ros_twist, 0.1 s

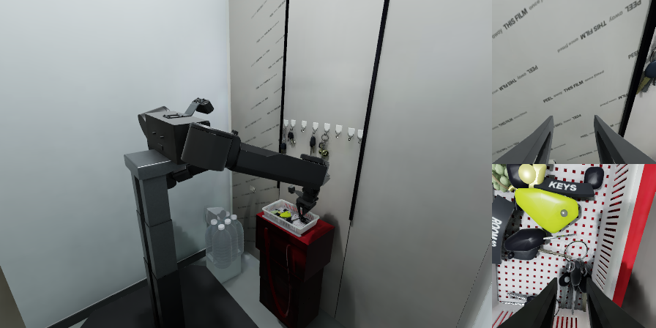R 647 -120 243, -4 21 -98, 98 19 0, 30. L 614 269 488, 100 6 -2, 6 -100 -1, 42. Base. Camera -209 -788 878, 57 74 -34, 79 -61 0

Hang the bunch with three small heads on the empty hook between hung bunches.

right_twist: {linear: {x: -0.005, y: 0.008, z: -0.038}, angular: {x: 0.00, y: 0.00, z: 0.00}}
right_gripper: {position: 0.031}
left_twist: {linear: {x: 0.000, y: 0.000, z: 0.000}, angular: {x: 0.00, y: 0.00, z: 0.00}}
left_gripper: {position: 0.044}
cmd_vel: {linear: {x: 0.000, y: 0.000}, angular: {z: 0.00}}
